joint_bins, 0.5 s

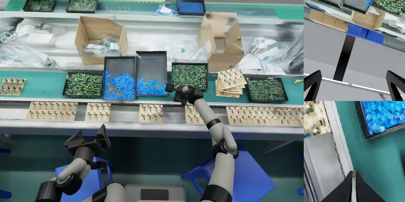R joints -62 21 -48 -62 3 35 -68, 604 -97 19, 10 35 -93, 97 -25 1, 5. L joints 32 75 126 -135 21 -46 -84, 277 255 380, 93 3 -37, -15 94 -30, 89. Camera 42 46 1064, 47 0 -88, 3 -100 2

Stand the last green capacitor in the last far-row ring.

120 139 132 136 125 102 107 0 128 128 128 128 128 128 128 253
